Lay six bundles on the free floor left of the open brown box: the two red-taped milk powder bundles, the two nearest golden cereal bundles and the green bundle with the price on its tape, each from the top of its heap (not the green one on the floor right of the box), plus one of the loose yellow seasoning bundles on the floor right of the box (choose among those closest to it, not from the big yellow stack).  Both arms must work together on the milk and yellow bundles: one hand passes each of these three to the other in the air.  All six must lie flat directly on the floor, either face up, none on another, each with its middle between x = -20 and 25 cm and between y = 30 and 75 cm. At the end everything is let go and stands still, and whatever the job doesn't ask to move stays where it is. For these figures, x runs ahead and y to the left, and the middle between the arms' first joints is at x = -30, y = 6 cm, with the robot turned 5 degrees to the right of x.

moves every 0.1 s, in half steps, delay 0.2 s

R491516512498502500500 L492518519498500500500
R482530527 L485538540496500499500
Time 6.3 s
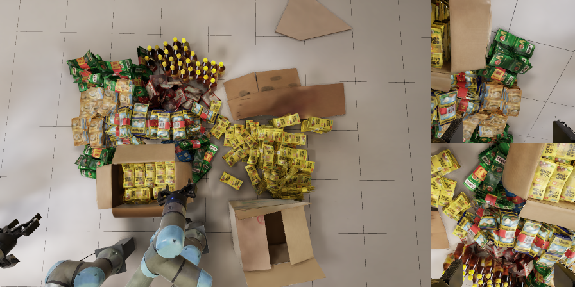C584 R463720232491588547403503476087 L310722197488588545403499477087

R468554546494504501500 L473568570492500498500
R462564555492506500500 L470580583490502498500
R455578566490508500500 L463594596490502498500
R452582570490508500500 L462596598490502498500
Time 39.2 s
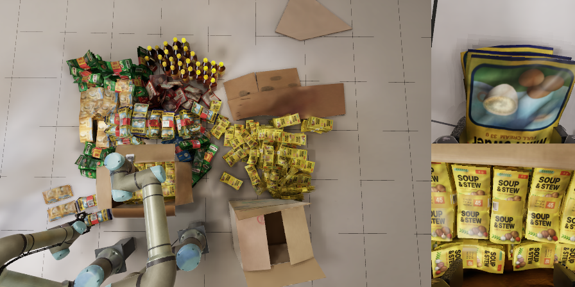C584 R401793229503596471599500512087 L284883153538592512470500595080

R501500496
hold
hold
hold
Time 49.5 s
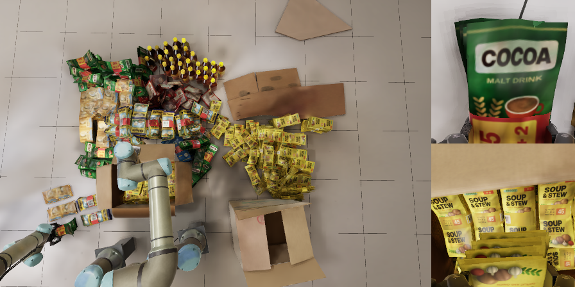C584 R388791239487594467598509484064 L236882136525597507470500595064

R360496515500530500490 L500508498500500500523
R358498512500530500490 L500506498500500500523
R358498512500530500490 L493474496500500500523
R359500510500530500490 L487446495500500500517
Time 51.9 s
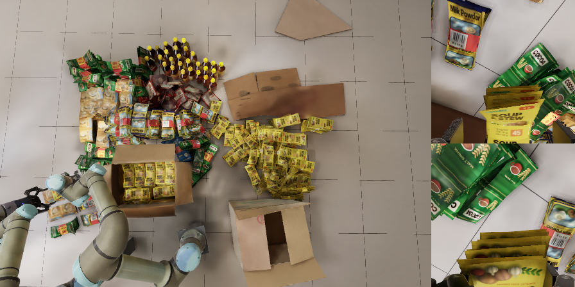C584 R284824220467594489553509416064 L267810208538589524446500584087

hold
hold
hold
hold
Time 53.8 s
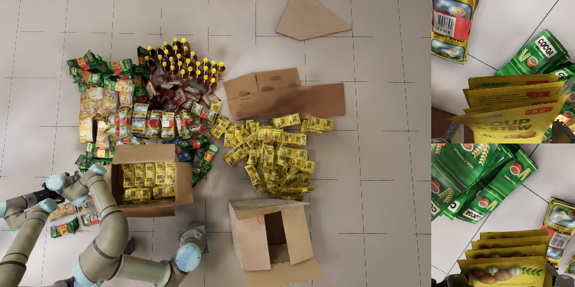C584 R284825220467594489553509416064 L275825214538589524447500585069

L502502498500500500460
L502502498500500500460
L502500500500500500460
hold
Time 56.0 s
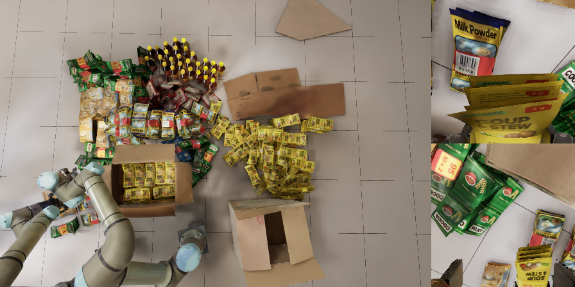C584 R301801227475596492542504409087 L268842190539589522452500588062

R554456532501520486500 L462538365498508502490
R527476516500510492500 L461538367500508502490
R513488507 L461538367500508502490
L461538367500510502490
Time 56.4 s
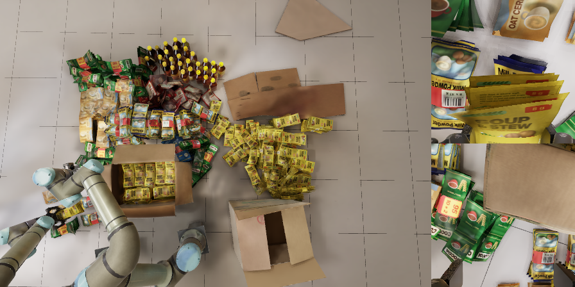C584 R312793233484598495530500405087 L261849166539590519457500590062

L461538367498510502490
L461538367500508502490
L461536367500508502490
L461536367500508502490
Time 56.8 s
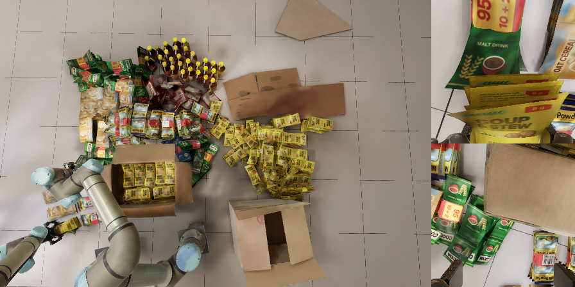C584 R312793233484599495530500405087 L254856142539591516463500593062

L461536369498510502490
L461544375498508502490
L464550382500508502490
L476568419
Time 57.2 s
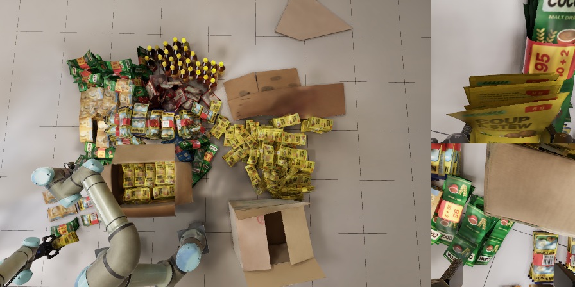C584 R312793233484599495530500405087 L247862118539591513468500595062

L486582450
L498578483
L498564491
L500546498
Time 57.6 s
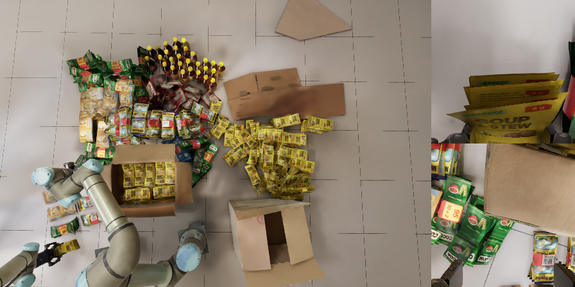C584 R312793233484599495530500405087 L244876107539591513470500595062

L498542500
L498528498
L498518500
L498506498500500500525
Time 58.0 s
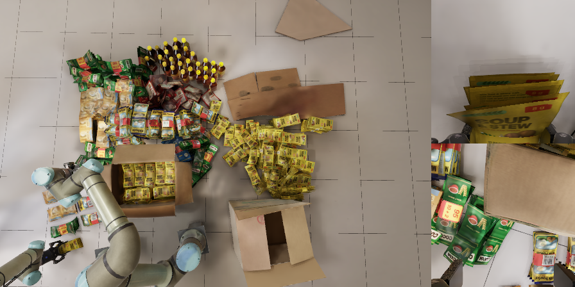C584 R312793233484599495530500405087 L244883107539591513470500595062

L500502498500500500525
L500500498500500500525
L500500498500500500519
L498500500500500500505
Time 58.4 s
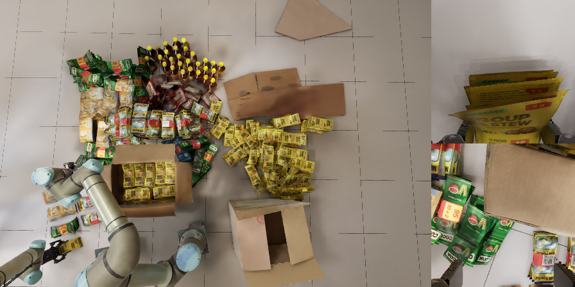C584 R312793233484599495530500405087 L244884107539591513470500595082

hold
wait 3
L491478496
L483456494
L466420489
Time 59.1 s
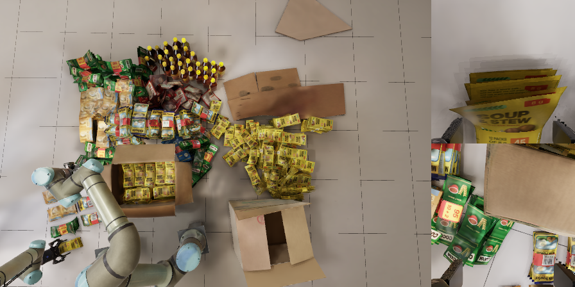C584 R312793233484599495530500405087 L244883107539591513470500595087

L458402487
L452392486
L454394486
L461416490
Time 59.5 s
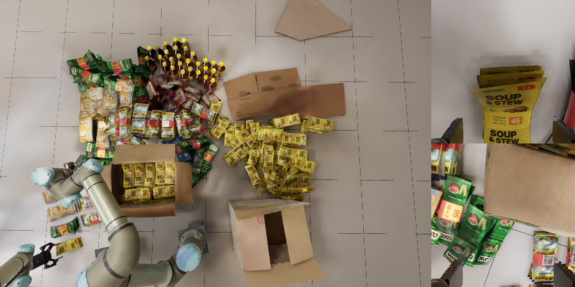C584 R312793233484599495530500405087 L237867105539591513470500595087

L469432491
L484466497
L492484498
hold
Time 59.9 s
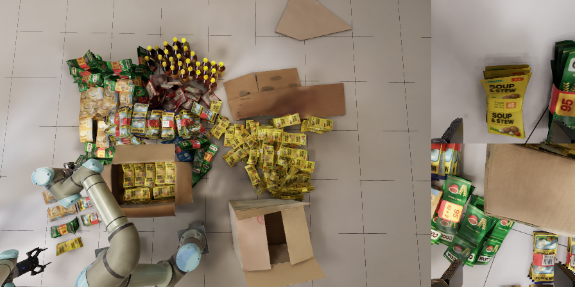C584 R312793233484599495530500405087 L232854103539591513470500595087

hold
hold
hold
hold
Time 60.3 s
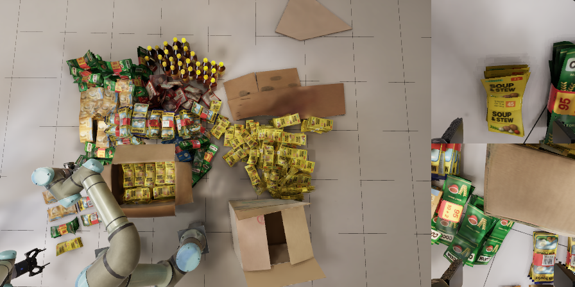C584 R312793233484599495530500405087 L231854103539591513470500595087

hold
hold
hold
hold
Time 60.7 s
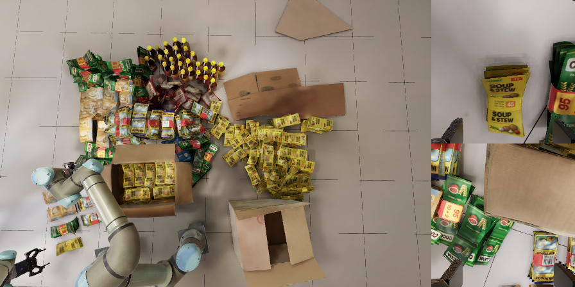C584 R312793233484599495530500405087 L231854103539591513470500595087

hold
hold
hold
hold
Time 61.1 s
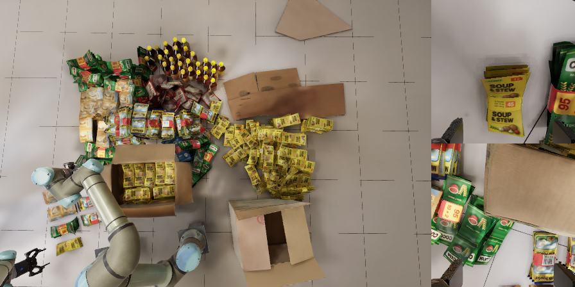C584 R312793233484599495530500405087 L231854103539591513470500595087

done
